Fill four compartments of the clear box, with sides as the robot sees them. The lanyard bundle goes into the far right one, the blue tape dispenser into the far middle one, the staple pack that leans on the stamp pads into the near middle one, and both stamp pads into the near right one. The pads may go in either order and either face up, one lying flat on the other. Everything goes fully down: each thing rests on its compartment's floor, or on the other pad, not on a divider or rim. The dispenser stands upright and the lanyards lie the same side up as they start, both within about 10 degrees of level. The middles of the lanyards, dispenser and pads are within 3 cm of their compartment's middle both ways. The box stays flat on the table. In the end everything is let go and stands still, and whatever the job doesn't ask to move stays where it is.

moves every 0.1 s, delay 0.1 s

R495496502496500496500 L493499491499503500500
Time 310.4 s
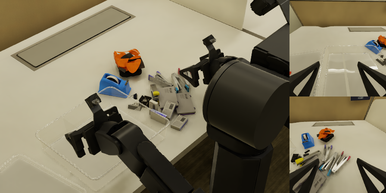C538 R536714556432536564569502572099e630713481 L459702473435537566571500570099e532712381

R490493503492500491500 L488499483499507499500
R481480508492499491500 L479498473497507500500
R476473508491499490500 L477498471496507500500
R475475507490499490500 L481499474497507500500
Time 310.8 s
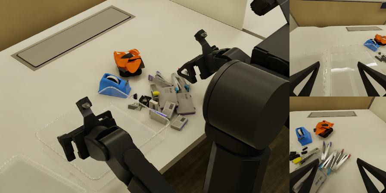C538 R533715558440556558570501572099e623712487 L455700467442538572578499563099e526709374

R475478505490499490500 L480502474496506500500
R476484504489499488500 L480502473496507499500
R476489505488498487500 L480503473497507498500
R476490506488499487500 L479504471496506499500
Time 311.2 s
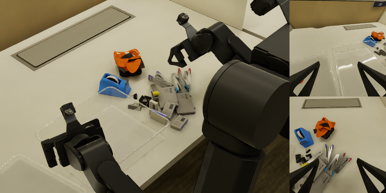C538 R526707561452574546570500572099e608710500 L448698459451540578585500553099e516702363

R476491506488499487500 L480506472496507498500
R469492507491503493500 L480506471496507498500
R478495504495504496500 L485506479497502499500
R477498500492504494500e520422611 L486506480497502498500
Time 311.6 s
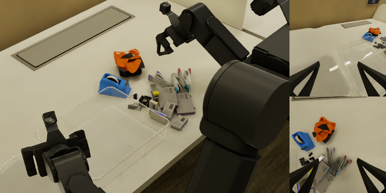C538 R517703564463585536573503568099e594701514 L441697451460543581590502544099e508694354

R481497513496510489500e506419605 L490505482498506497500
R484492537502518486500e477424575 L482504474496506499500
R482490526504509493500 L484503479497503499500
R476506504497509496500 L492505488
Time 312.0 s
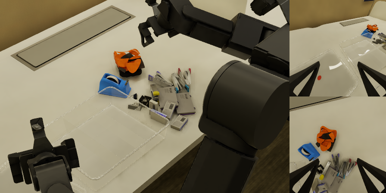C538 R508698571473589537583503555099e591679541 L436696445467546583593502536099e503687349

R473517501494513495500 L500505497
R474506503496509496500e464478500 L501504498
R472494510498511498500e462469503 L501504498
R476497517499514497500 L501504498
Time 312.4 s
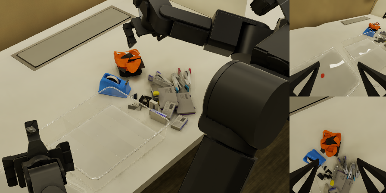C538 R498701572481592535591503542099e577673539 L435697443467547582593502536099e502685347

R478503509496511496500 L501504498
R479508500494509497500 L501503498
R485510506496511498500 L501503499
R489509505496509498500
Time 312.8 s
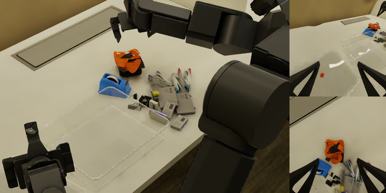C538 R490702577490593536596500527099e564665537 L435697443467547582593501536099e502685347

R493510500497504499500
R496511498e493492498
R499511498e496494500
R501505504
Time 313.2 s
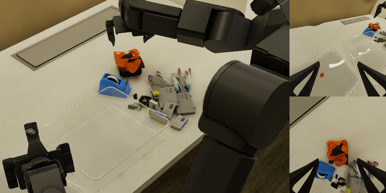C538 R487707577491594532598502521099e558661535 L435698443467547582593501537099e502685347

R499504504
R498505501
R496505497
R495502495
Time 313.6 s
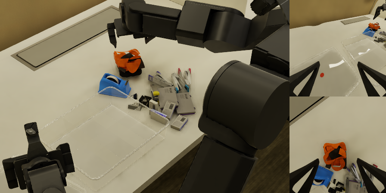C538 R488709579493593535598499521099e558661535 L435698443467547582593501537099e502685347

R496500495
R496499496
R496499496
R496499496
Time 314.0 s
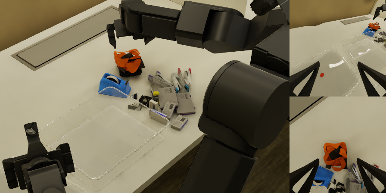C538 R488710579493593535598499521099e557661534 L435698443467547582593501537099e502685347

R497498497
R498498499
hold
hold
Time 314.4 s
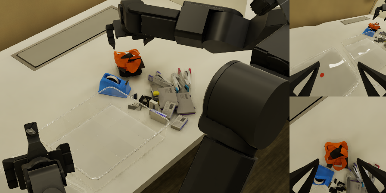C538 R487710578493594534598500521099e557661534 L435698443467547582593501537099e502685347

hold
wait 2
R499510499
R499520500500498500500
R502518498
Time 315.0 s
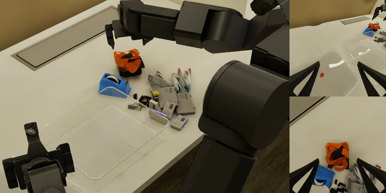C538 R486711579491593535597501523099e556661533 L435698443467547582593501536099e502685347

R505517499
R505521499
R506524496
R506522495498500498500
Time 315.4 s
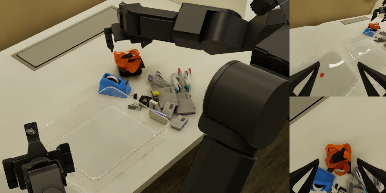C538 R485714579490593535597501523099e556661532 L435698443467547582593501536099e502685347

R505519496
R505516498
R505515497
R504515497
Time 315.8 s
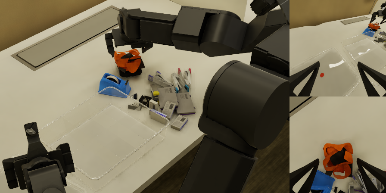C538 R485718579491593535597501524099e555662531 L435698443467547582593501536099e502685347

R503516497
R503514498
R503508498
R504505499
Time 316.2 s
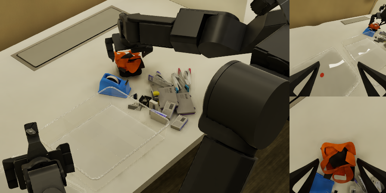C538 R486722578491594534597501524099e554663530 L435698443467547582593501536099e502685347

R502503500
R502503501
R503503500
R503503500
hold
R502501501
R502501501
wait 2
R501501501500500500460
R500501500500500500460
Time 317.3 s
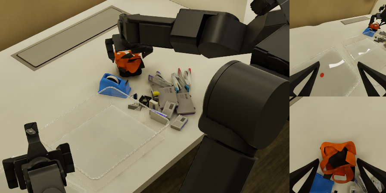C538 R486723578491594534597500524092e554663530 L435698443467547582593501536099e502685347

R501500500500500499475
R501500500500500499487
R501500501500500500487
R500500501500500500487
R499490502
R497480503
